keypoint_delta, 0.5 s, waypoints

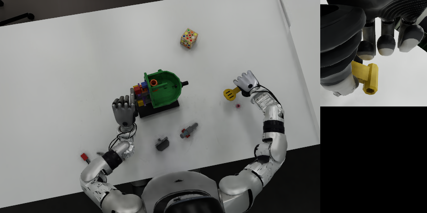R 338 813 285, 29 94 17, 55 -1 -84, 21, tips -8 -81 132, -9 -115 132, 2 -77 89, 16 -82 84, 33 -86 75. L -95 682 217, 20 15 97, -8 -98 17, 30, tips -6 75 134, -7 118 133, 3 80 84, 18 83 80, 32 84 73. Camera 864, 0 97 24, 100 0 0

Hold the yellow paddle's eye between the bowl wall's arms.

R440468470500501489487501521t500500500r500500500 L495495482508500500510508496t500500500i500500500r500500500
